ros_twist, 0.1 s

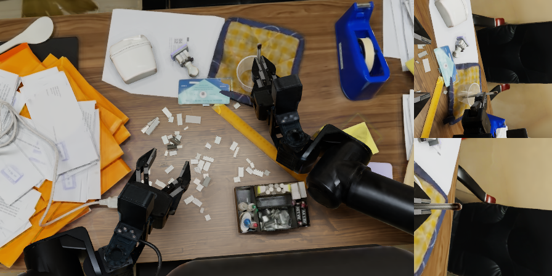R 496 -97 93, 94 17 -30, 17 -98 0, 7. L 287 103 158, 83 -39 -41, -43 -90 0, 59. Camera 167 39 911, 21 -1 -98, -6 -100 0

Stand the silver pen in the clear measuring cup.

right_twist: {linear: {x: 0.000, y: 0.000, z: 0.000}, angular: {x: 0.00, y: 0.00, z: 0.00}}
right_gripper: {position: 0.024}
left_twist: {linear: {x: 0.000, y: 0.000, z: 0.000}, angular: {x: 0.00, y: 0.00, z: 0.00}}
left_gripper: {position: 0.060}
